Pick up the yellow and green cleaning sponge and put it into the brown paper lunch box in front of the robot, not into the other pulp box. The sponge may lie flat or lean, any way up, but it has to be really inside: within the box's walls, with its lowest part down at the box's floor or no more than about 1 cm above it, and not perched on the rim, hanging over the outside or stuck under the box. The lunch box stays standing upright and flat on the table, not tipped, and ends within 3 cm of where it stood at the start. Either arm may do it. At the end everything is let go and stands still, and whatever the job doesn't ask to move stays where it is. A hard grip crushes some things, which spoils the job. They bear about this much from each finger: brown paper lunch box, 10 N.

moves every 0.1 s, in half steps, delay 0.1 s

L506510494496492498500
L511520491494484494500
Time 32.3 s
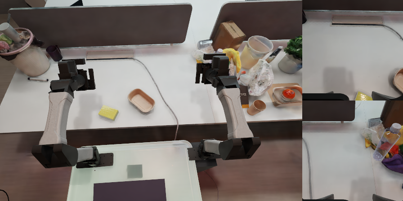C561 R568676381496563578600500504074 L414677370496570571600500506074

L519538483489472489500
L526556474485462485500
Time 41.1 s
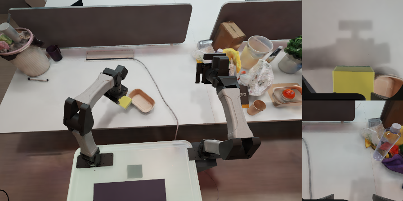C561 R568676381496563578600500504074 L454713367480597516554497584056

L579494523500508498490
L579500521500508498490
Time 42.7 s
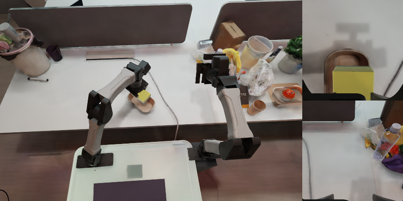C561 R568676381496563578600500504074 L481715378486596524565490576056

L497530482494504506490
L497524480492504505490
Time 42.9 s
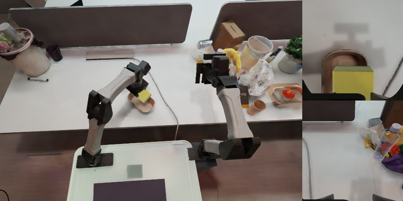C561 R568676381496563578600500504074 L482716379486596525565490575056

L499520482494504506490
L499518482494504504490
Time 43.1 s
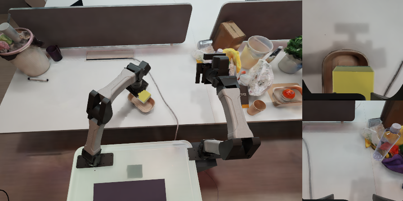C561 R568676381496563578600500504074 L482716379486596524565490575056

L499518482494504504490
L499516484494502504490
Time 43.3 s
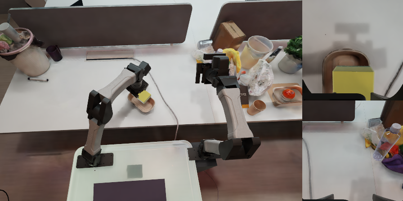C561 R568676381496563578600500504074 L481717378486596524566491575056

L501508492
L500506496
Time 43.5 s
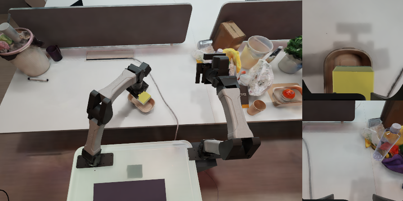C561 R568676381496563578600500504074 L481718377485596523566492575056

L498506496
L498506496
L498506498
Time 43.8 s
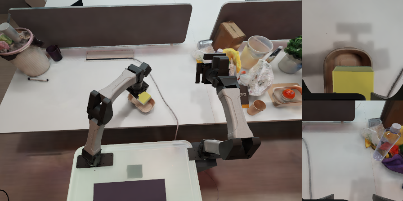C561 R568676381496563578600500504074 L482718377485596523566493575056

L498504498
L498502498498500500504
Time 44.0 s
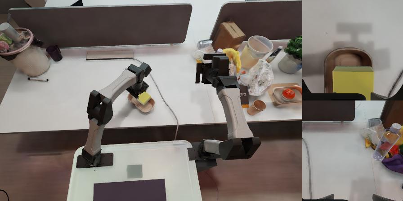C561 R568676381496563578600500504074 L482718377485596522566493575056

hold
L500502500500500500490
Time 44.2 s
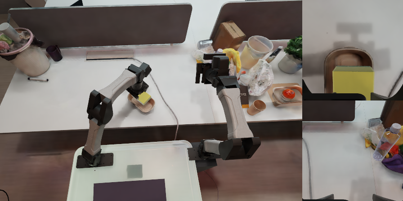C561 R568676381496563578600500504074 L481718377485596522566493575056

hold
hold
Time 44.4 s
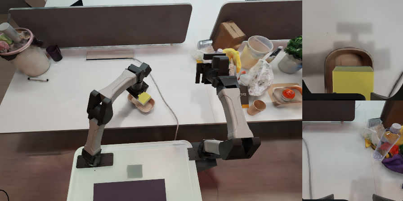C561 R568676381496563578600500504074 L481718377485596522566493575056

hold
L500500500500500500504
L498514496496496502500
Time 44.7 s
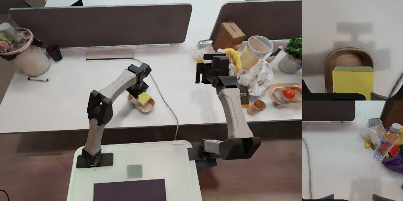C561 R568676381496563578600500504074 L481718376485596522566494575056

L499528492492492505490
L499542492490492507490
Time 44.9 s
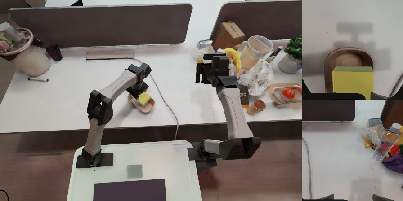C561 R568676381496563578600500504074 L481719376484596521566495575056

L500544494490492505490
L502532500494494504490
